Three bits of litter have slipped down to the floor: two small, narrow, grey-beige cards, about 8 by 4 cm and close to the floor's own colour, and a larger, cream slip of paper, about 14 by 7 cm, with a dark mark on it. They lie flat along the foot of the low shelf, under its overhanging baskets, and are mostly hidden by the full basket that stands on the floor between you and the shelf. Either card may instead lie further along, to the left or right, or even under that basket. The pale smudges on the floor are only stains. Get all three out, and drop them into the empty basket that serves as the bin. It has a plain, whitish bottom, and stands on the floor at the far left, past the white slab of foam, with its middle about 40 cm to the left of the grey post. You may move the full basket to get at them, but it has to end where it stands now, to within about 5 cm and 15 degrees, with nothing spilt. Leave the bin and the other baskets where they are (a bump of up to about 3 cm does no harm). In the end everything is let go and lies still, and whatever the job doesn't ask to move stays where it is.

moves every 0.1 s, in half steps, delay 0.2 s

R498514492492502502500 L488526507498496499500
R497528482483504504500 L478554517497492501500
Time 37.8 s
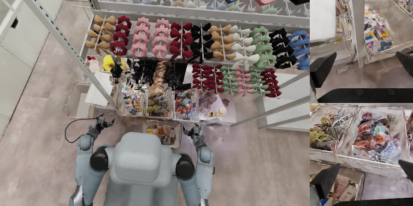C570 R571790312483559579598501520102e563739165 L408789329527559576594501465101e397744182

R492538476476504504487 L465584525496488500500
R492544471472506503487e554474508 L461596527496486500500e477526533
R489548469471506505481e599436516 L455610530493484500500e475530539
R487558461465506506488 L456618529491486499500
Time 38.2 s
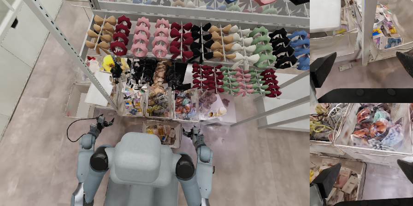C570 R571797308485569570599506516095e567737166 L403801333522560577596501471101e397748185

R489564455463506505484 L452620534494484498500
R491564454462504504489 L451620533494482498500
R490566456463504505484e614428582 L458618532493484500500
R493566460467504503489 L462614533493486500500
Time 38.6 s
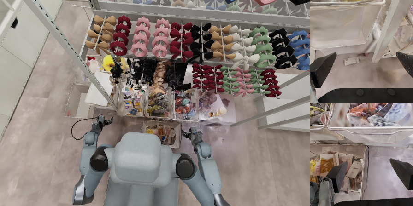C570 R569807301485583554599514507075e590723174 L393823339513563576598501482101e394756193

R491566466470506502491 L471608531496488500500
R488564474473506504500e565484587 L476604527496490500500
R487562482479502503500e565480596 L487600525497492498500e505536551
R490564482480502501500 L491596525497492498500
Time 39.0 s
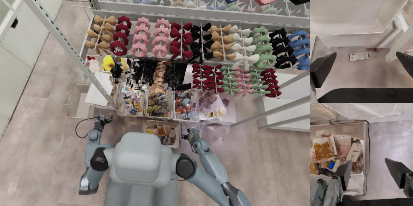C570 R567820294483592534598518499061e607715189 L386844345506566575600501491101e396766204

R491554487485502502500 L495592523496494500500
R493544493489502502500e544468602 L495586523497494501500
R498524496494502501500e536458585 L495572518
R504510493 L496562514497496498500
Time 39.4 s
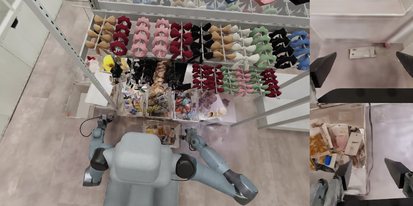C570 R564831291481595524598520494060e617712206 L384862350503567574600500496101e398772214

R502504494 L497534508
L502512504
hold
hold
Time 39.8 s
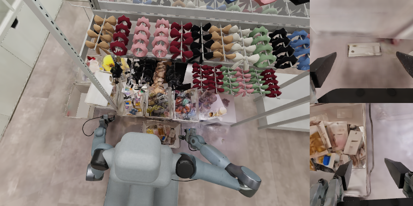C570 R564833291481596522598520494060e621707216 L383871353501568573600500498101e400776220

hold
R495516504498500499493 L501512506
R491532506498498499493 L500524512
R493550507499496497485 L500534514500498500500
R486562515500500500489 L499538516
R479566522502502501484 L499538513500498500500
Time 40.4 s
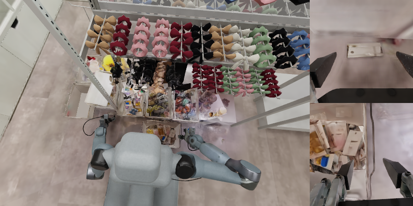C570 R563837291482596521598519495053e622709222 L383874354501568574600500498101e400777223

R487568525502502501490e475584498 L497534512
R489560517500502500488e485556516 L499528509
R495550516500500500493 L499522509
R494528510500500500465 L500516504
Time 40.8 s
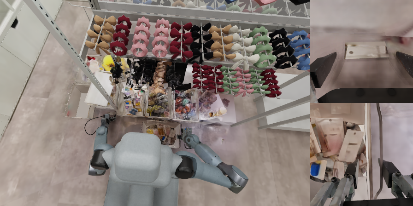C570 R560850294482596521598519495036e616729215 L383881357500568574600500499101e402779228

R498510503500500500469 L502512501
R498500503502500501480e510488518 L501508498500498500460
Re511486519 L501502498500498500460
L500504496497500501469e491496499
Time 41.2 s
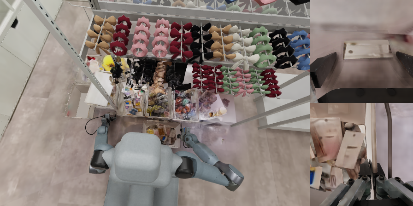C570 R559855296482596521598519494003e615734216 L383883358500567574600500500097e402780231

L501508491497500501481e489496498
L501508491497500501481
L499508490497500501481
L499508490
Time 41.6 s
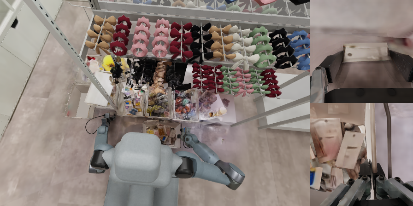C570 R559855296482596521598519495003e616732218 L383883359500567574600500500081e401780231

L499508490
L499508490
L501508491
L501508491
L499508490
L499508490
L501508491
L501508491
L499508490
L499508490
L501508491
R499492497 L497492482
R499484494 L495476475
R509476494 L482444469498498499490
R515472495e524442525 L473414476500496500490
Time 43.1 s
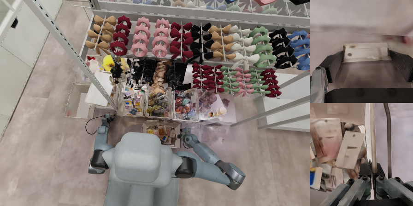C570 R560855295483596521598519494003e617730218 L383883357500568573600500500081e401779229

R540472497e531422534 L463390476499494502490
R561476494 L460380474497494501490
R592488490 L449370477497494501490
R615494488 L441370477496492502490
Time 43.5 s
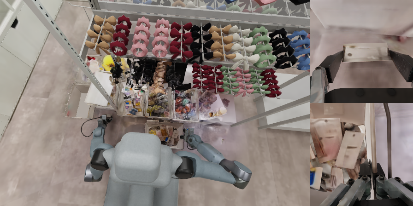C570 R567851293482596521598519494003e621719222 L378868349498571570600500504081e397774218

R626496488 L430378486496488502490
R631496489 L419386496494484501490
R630498486 L403402511496482500490e449474513
R630498486 L389414524496480500490e405446527
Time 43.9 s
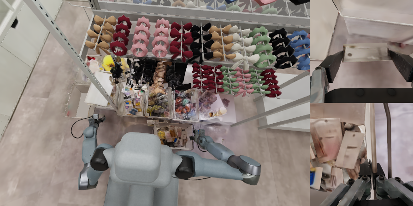C570 R590850291482596521598520495003e624702230 L365846343493575565599500511081e391766210

R632496487 L380436535492480502490
R634496491 L381454541492482502490
R637496490 L384476552492482502490
R636494492 L382488562491482499490e420442596
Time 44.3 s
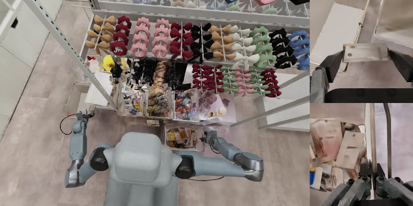C570 R615850288481596521598520495003e625696234 L344831348485579560597499526081e375757217

R629494495 L395504568492486497490e437454607
R623492500 L400518564491486499490
R607490507 L427544555489488498490
R591488510 L446552555490490496490e487488610
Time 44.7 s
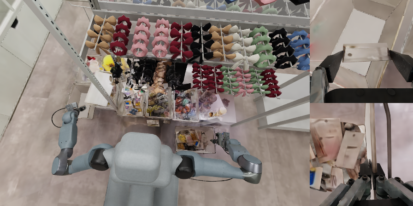C570 R640850283482596519598520495003e624701231 L322830360479582553593500536081e360747235

R550488518 L466556545492494495490e492488597
R518488521e498514492 L468550534492496497490
R497490519 L485530519496496500521
R494492513 L495506511498496499521
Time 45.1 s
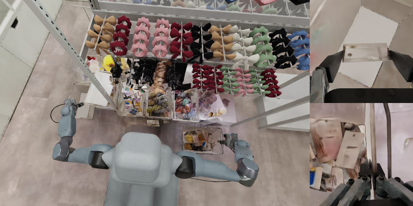C570 R654850282483597520598518494003e623710226 L313841369479586546591500541081e358746253

R494494510 L500494507500500500518e496492507
R495492511 L500494507503500499506
R498492511 L498494506
R497494508 L500496504
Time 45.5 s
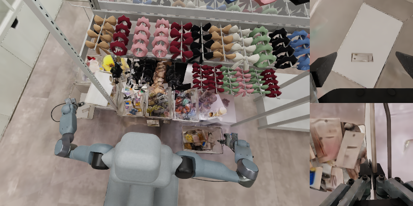C570 R654850283483596521598519494003e623711225 L312844370479587544591500542100e359746258

R498498503
hold
hold
hold
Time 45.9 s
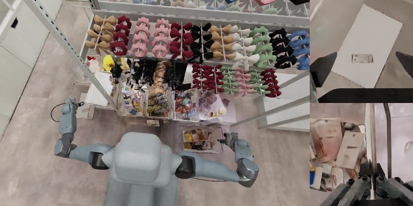C570 R654849284482596521598519494003e623710225 L312843371479587544591500543100e358746257

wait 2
L508474484503504502500
L518448469507506504500
L533434445508512505500
L550436430511516505500e454386402
L565454406510520504485e463380395
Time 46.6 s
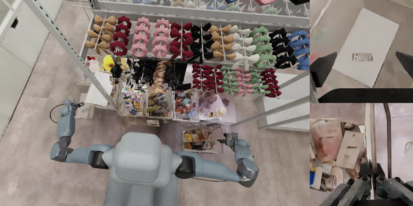C570 R654849284482596521598519494003e623710225 L314836367479585548591500540100e355740249

L577470390504526505485
L590490382503524502476
L588490392506522502485
L602504415504522500487
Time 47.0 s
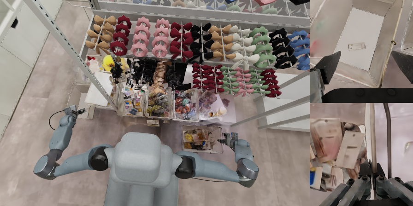C570 R654849284482596521598519494003e623710225 L326828350483581557596500527086e351724229

L606516430503520499494e520478439
L621530452501520498500
L627544460498518499500
L634550469498518499500
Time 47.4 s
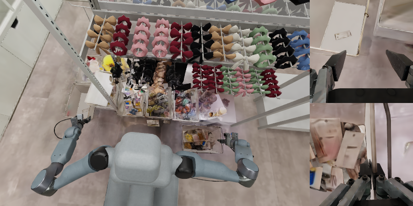C570 R654849284482596521598519494003e623710225 L345829334491578562599501513071e356721212

L633550474499518497500
L634550476499518497500e511538502
L633550478499518497500e515548502
L637546483500520496500
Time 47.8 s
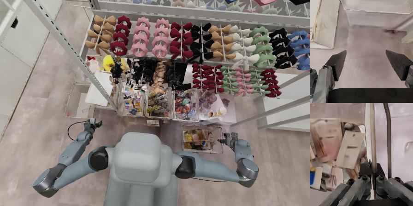C570 R654849284482596521598519494003e623710225 L370839328499579562600501501071e357723212

L635544489502522497500
L636542495502524497500
L639542498502526497500
L635540504504528498500e531572518
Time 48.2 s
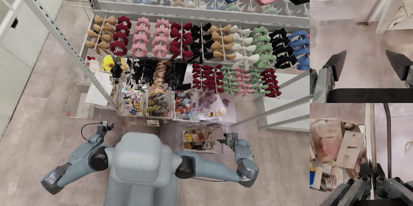C570 R654849284482596521598519494003e623710225 L396848325509578562599500486071e359733214

L634540502504528498500e537574517
L634540502502526497500
L633540504502528497500
L634538505502528497500
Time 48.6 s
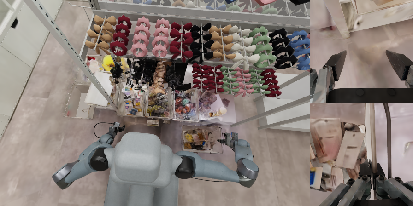C570 R654849284482596521598519494003e623710225 L423856325522576561594500466071e365746218

L632538506503526499500
L636534506503526499500
L636532506501526498500
L633528507502524497507e567566533
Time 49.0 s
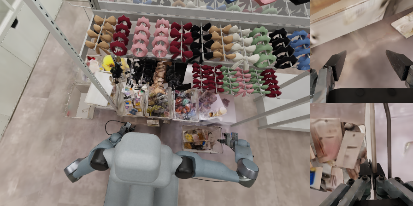C570 R654849284482596521598519494003e623710225 L450863326534575557586500449071e373759225

L632528509504522498507e573562530
L627526505501516498511
L624520506500512500507
L621512504500508500510
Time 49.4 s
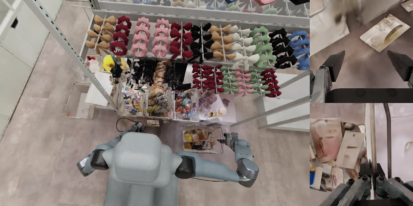C570 R654849284482596521598519494003e623710225 L477868327544573552576500435077e386772231

L620508501500504500507
L615510502500498500510
L612510503503494499507
L603512502504486498508
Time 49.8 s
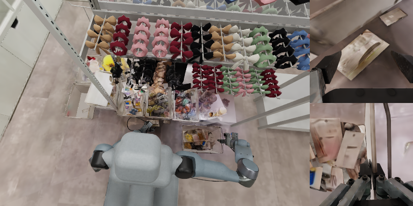C570 R654849284482596521598519494003e623710225 L502870328546573551574500432088e402781236

L596514502505480496505
L584518502508474495506
L574522500509470494500e595508504
L562526492506474494500e565506532
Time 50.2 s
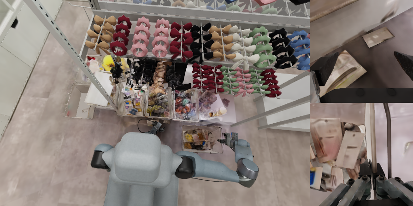C570 R654849284482596521598519494003e623710225 L522871330542569559581501442096e422786237

L551522495504480498500
L529510502504490500500
L515502502
L500504500
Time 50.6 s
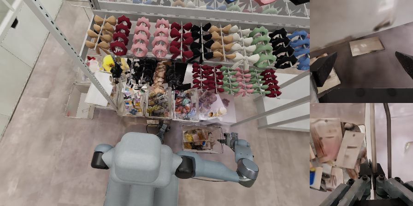C570 R654849284482596521598519494003e623710225 L533874330532565569591499458099e434787241

hold
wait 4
L503508507
L504516512
L504522519
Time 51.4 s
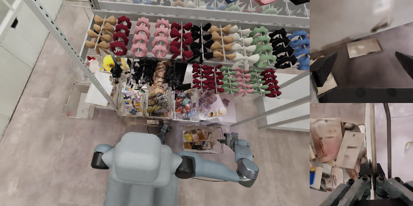C570 R654849284482596521598519494003e623710225 L534874330532564570591500458099e435787245

L506526520500498500500
L506526520
L507520519
L506518513
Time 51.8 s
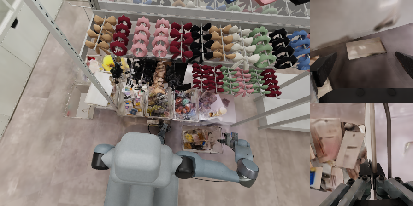C570 R654849284482596521598519494003e623710225 L535879333531565570592499460099e436787254

L506516509
L504512505
L504508505
L502506501502502501462
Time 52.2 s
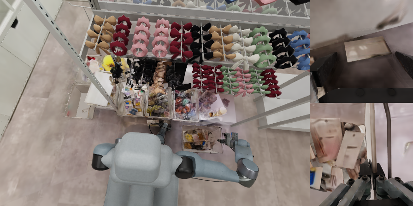C570 R654849284482596521598519494003e623710225 L536883336531565570592499460099e437786267

L500504500502502501462
L499508494499500502470
L498512489496500502484
L498512489498500503484
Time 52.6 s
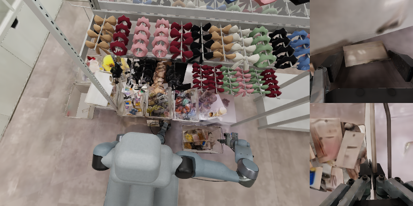C570 R654849284482596521598519494003e623710225 L537882337532563571591499459079e438784273

L496512488499500502484
L496512488
L495512490
L495512490
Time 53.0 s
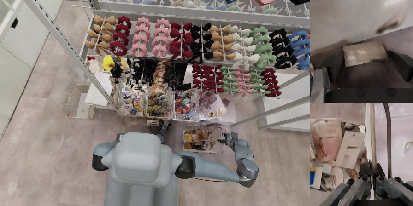C570 R654849284482596521598519494003e623710225 L537882337532563571591499459079e438784274

L495512490e499504487
L495512490e499504487
L495512490e499504487
L495512490e499504487
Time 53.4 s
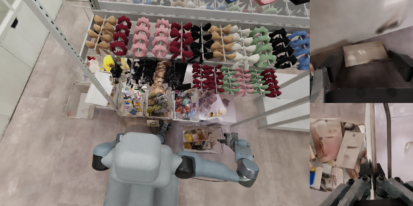C570 R654849284482596521598519494003e623710225 L537882337532563571591499459079e438784275

L495512490e499504487
L489500481496500502514
L482488472
L472474466496506502496
L470462464497510501490
L450458470494518501491
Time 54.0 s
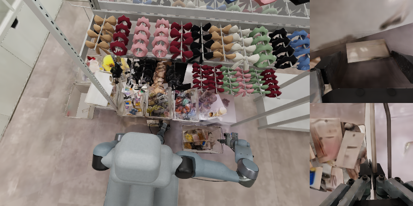C570 R654849284482596521598519494003e623710225 L533881335531564570591501459088e433783275

L438458475492526502500
L413462487492528502500e364462520
L405464489492530502500e364450513
L387470494493522503500
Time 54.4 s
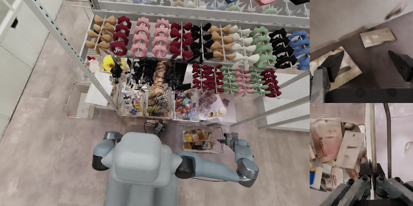C570 R654849284482596521598519494003e623710225 L520875329538569562585501447079e412779279

L381472500496516502500
L379476496497510501500
L370480495e397436465
L369478492497496501500e406440450
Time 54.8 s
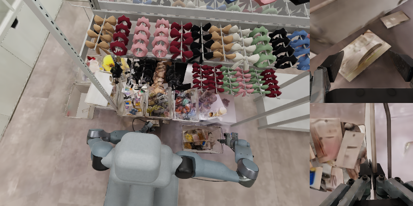C570 R654849284482596521598519494003e623710225 L496871329545572553576500435079e386768279

L366476488494486501500
L371468486496480500500
L371466486496476500500
L371464486494472501500e440434445
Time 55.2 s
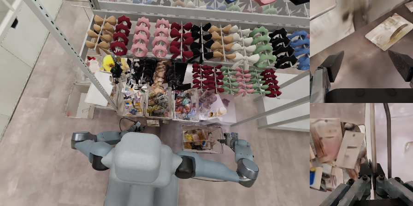C570 R654849284482596521598519494003e623710225 L468867328541574554580500439079e368754272

L372462489496470502500e446432447
L374460493496468500500
L373460495496468500500
L370458500496468502500
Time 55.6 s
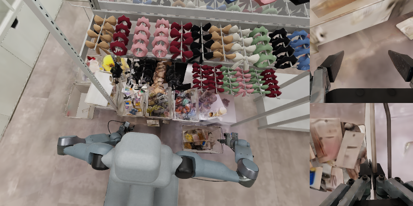C570 R654849284482596521598519494003e623710225 L440860327528576559590499457079e356740263

L371460498496468502500
L371458501497468501500e474420478
L371460501497470501500e479420482
L371460508497472501500
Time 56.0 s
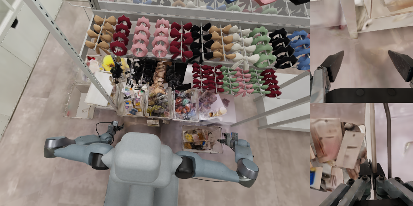C570 R654849284482596521598519494003e623710225 L412852327513577562598499480079e349723260

L371460512497474501500
L372458522499478502500
L368460525501480503500
L366460528501480503500
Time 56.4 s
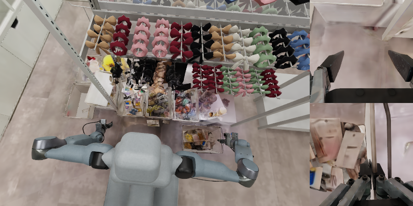C570 R654849284482596521598519494003e623710225 L386843329500579562600499501079e346706258

L366460531501482503500
L367460541501482503500
L369464545499482502500
L376470561499482502500
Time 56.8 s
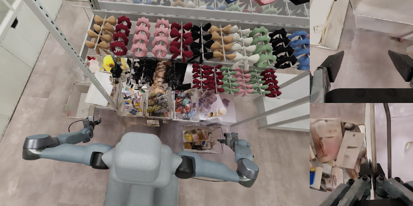C570 R654849284482596521598519494003e623710225 L359836334491579561599499515079e346693259

L377474573497482501500
L384480589497482501500e498526503
L385484598497482501500e497552505
L401502591496484500500
